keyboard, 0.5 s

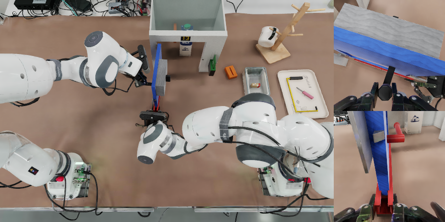R -68 1024 398, 7 52 85, 100 1 -10, 27. L -116 832 470, 36 93 9, 24 0 -97, 23. Camera 1043, -1 94 35, 100 1 0

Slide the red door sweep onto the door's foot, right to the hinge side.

R> d2 w17 x27 L> x23
